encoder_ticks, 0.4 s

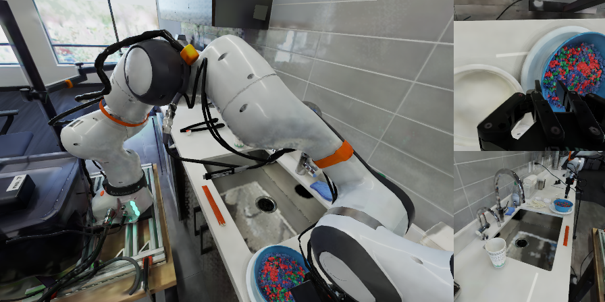R joints -41 42 -21 -86 22 110 -69, 370 -531 268, -4 26 -97, 3 97 26, 30. Camera 110 -593 801, 34 75 -56, 93 -38 6
1579,2527,1810,1075,2301,3304,1268,30

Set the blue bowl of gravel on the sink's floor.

1566,2539,1821,1093,2321,3307,1243,30
